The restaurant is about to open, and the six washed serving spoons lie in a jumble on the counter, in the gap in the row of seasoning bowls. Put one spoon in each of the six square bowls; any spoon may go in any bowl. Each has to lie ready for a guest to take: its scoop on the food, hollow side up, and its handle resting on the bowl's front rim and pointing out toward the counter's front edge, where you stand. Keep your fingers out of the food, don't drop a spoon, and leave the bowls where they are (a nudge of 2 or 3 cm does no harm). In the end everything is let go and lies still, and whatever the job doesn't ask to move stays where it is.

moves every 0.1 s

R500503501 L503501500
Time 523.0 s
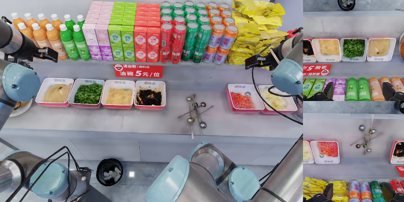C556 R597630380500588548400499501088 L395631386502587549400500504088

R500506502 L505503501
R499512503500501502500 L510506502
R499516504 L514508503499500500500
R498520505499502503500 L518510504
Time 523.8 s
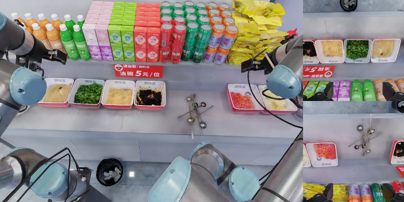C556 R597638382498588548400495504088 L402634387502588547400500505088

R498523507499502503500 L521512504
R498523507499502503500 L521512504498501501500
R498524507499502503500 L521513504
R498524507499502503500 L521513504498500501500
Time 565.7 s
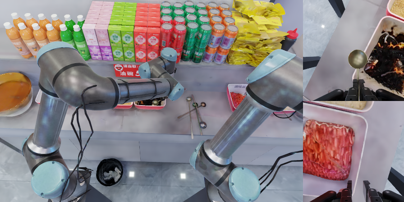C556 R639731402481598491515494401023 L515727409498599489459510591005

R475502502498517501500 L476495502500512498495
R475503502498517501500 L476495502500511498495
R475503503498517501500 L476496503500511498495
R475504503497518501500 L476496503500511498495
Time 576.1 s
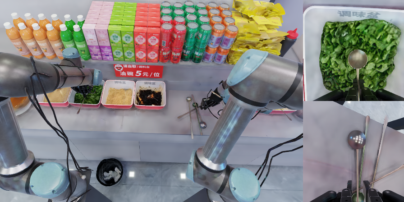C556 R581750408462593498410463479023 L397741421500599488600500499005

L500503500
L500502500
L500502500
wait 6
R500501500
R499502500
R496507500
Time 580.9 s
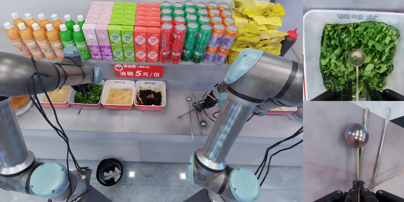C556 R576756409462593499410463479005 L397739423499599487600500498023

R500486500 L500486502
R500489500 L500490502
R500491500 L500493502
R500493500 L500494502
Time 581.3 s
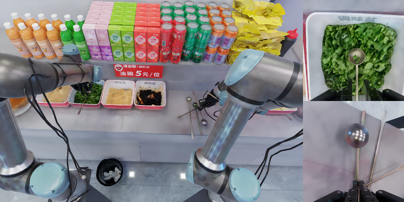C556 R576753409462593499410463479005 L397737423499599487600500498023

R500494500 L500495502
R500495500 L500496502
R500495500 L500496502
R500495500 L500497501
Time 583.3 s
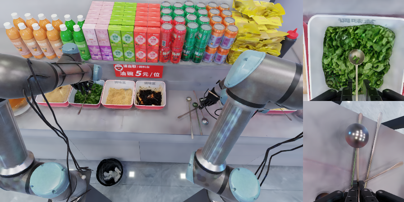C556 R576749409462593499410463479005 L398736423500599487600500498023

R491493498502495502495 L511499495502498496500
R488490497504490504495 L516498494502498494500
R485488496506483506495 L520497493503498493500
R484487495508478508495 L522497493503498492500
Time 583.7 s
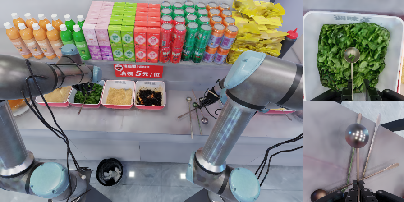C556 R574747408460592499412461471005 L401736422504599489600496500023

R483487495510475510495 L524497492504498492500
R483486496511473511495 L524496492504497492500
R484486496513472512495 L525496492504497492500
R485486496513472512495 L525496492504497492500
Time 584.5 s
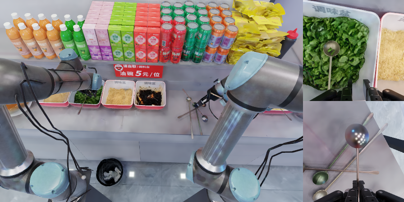C556 R566740406445583496443459429005 L412734418517598495598483504023

R485486497516474513495 L524497491503498492500
R484486497517474513495 L524497492503497492500
R484486496517475513495 L525496492503497492500
R484486496518475513495 L525496492504497492500
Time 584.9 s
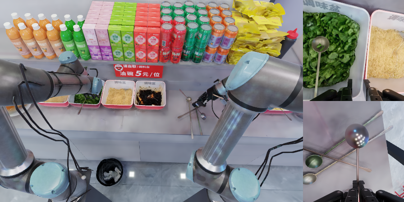C556 R562737406438578494464465413005 L417734416524597498597476505023

R484486496519476513495 L525496491504497492500
R484487496519476513495 L525496491504498492500
R484487496520477513495 L524496491503498492500
R483488496520477513495 L524496491503498492500
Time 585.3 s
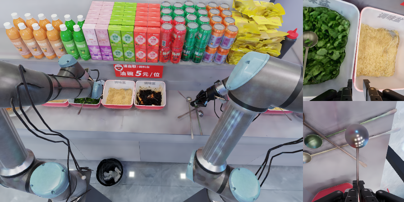C556 R558734405431572493486477404005 L423733413530595501595470507023

R483488496521478514495 L524496491503498492500
R483488496521478514495 L524496492503497492500
R483489496521479514495 L524496492503497492500
R482490495521479514495 L525496492503497492500
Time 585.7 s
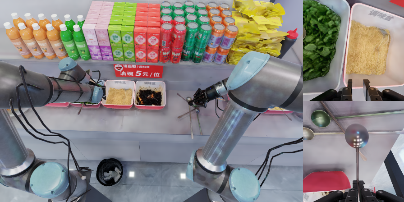C556 R554731404425565492506495400005 L428733411537593504593463508023

R482491495522480514495 L525496491504497492500
R482491495523480514495 L525496491504498492500
R481491495523481515495 L524496491504498492500
R481492495523481515495 L524496491503498492500
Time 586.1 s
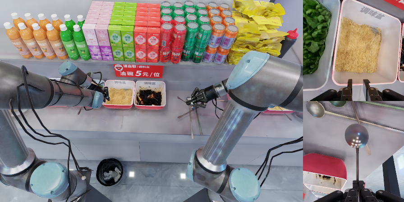C556 R550728403419558491522515404005 L434732409543590507590457509023

R481492495524482515495 L524496491503498492500
R480492495524482515495 L524497491503498492500
R480493495525483515495 L524498491503498491500
R480493495525484515495 L524498491503498491500
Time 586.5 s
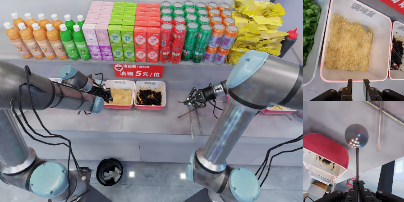C556 R546726402414550490533538413005 L440731407549587511586451509023

R480494495525485515495 L524498491503497491500
R480494495525485515495 L524497491502497492500
R480494494526486515495 L524497491502497492500
R480495494526486515495 L524497491502498492500
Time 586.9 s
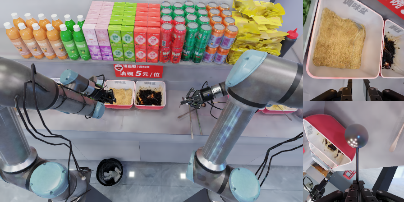C556 R541724401410542489537559428005 L445730405554583514582444510023

R480495494527487515495 L524497491502498492500
R480496495527487515495 L524498490503498492500
R479496495527488515495 L524498490503498492500
R479496495527489516495 L524497490503498492500
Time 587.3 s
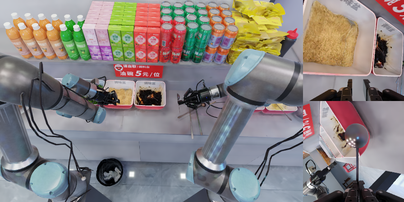C556 R536723400407534487536578448005 L451730403559579516578439511023

R479497495527490516495 L524497490503498491500
R479497494527490516495 L524497491502498491500
R479497494528491516495 L524497491502498491500
R479497494528492516495 L524497491502498492500
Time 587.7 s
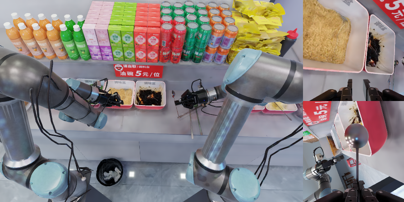C556 R532722399404525486528591471005 L456729401565574519573433511023

R480498495527493516495 L524497491502498492500
R481498495526494515495 L524497490503498492500
R484499496522495513495 L524497490503498492500
R486499496518496510495 L524497490503498491500
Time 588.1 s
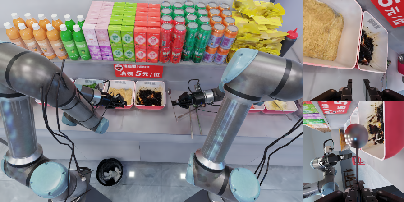C556 R527721398402517486518598493005 L462728399569569522569428510023

R490500497513497507495 L524497490502498491500
R494500498508498504495 L524497490502498491500
R496501499504499502495 L524498490502498491500
R498501499 L524498490502498492500
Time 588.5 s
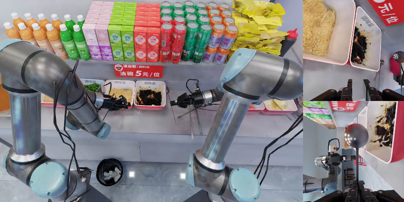C556 R526721397402514485514599502005 L468727397574563525563423510023

R498501499 L524498491502498492500
R499501499 L524497491502498492500
L523497491502498492500
L523497491502498492500
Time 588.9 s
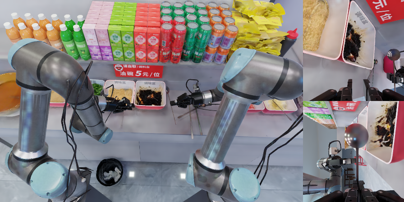C556 R525721397402514485514599503005 L473727394577558527557419510023

L523497491502498491500
L523497491503498491500
L524497491503498491500
L524497490503498491500
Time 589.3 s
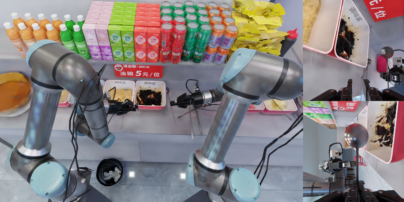C556 R525721397402514485514599503005 L479726392581551529551414509023

L524497490502499492500
L523498491502499492500
L523497491502499492500
L523497491502498492500
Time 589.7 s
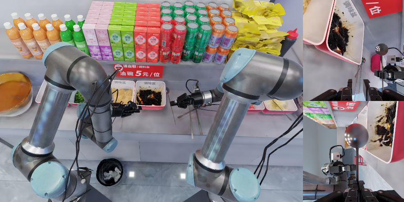C556 R525721397402514485514599502005 L484725390584545531545411508023

L524497491502498491500
L524497491502498491500
L524497491502498491500
L524497491502499491500
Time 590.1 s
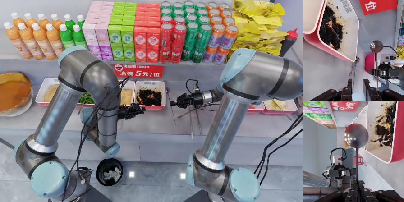C556 R525721397402514485514599502005 L490724388586538533538408508023

L523497491502499492500
L523497491503499492500
L523497491503499491500
L524497491503498491500
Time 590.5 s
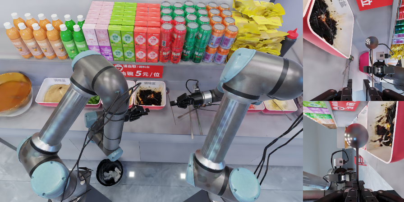C556 R525721397402514485514599502005 L495724386588531535531405506023

L524497491502498491500
L524497491502498491500
L524497491502499491500
L523497491502499492500
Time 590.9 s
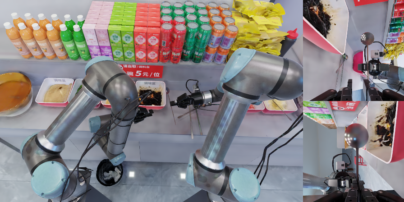C556 R525721397402514485514599502005 L501723383590524537524403505023

L523497491502499492500
L523497491502499492500
L523497491502499491500
L523497491502499491500
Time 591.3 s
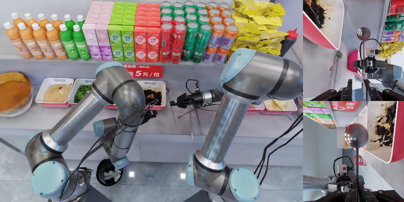C556 R525721397402514485514599502005 L506722381591517538517402503023

L522497492502499491500
L521498492502499492500
L519498493502499493500
L518498493502499494500
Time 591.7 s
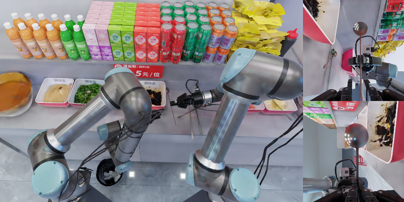C556 R525721397402514485514599502005 L511722379591510539510401502023

L513499495501499495500
L512499495501499496500
L511499495501500496500
L511499495501500496500
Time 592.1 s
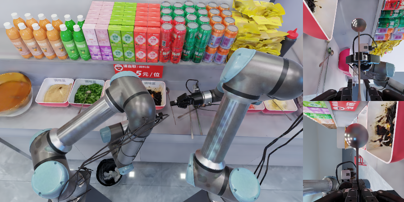C556 R525721397402514485514599502005 L514721378592506540507400501023

L511499496501500497500
L510499496501500497500
L510499496
L509499496500500497500
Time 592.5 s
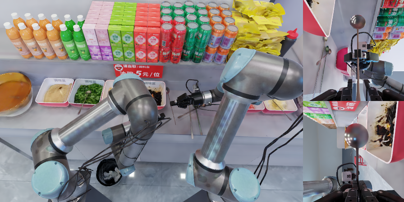C556 R525721397402514485514599502005 L516721377592504540504400500023

L508499497
L507499497
L506499497500500498500
L506500498
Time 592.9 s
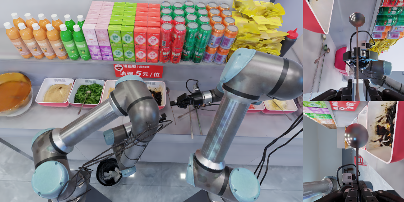C556 R525721397402514485514599502005 L518721376592502540502400501023

L505500498
L505500498501499499500
L505500498
L505500498501500498500
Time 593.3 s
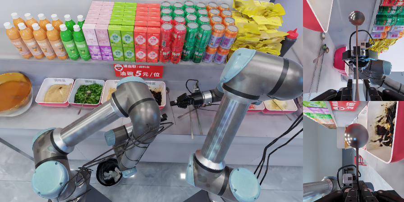C556 R525721397402514485514599502005 L519720376591501540501400500023

L505500498
L504500498
L504500498
L504500498
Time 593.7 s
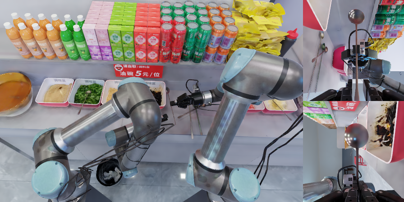C556 R525721397402514485514599502005 L520720376592500540500400500023

L504500498
L504500498
L504500498
L503500499
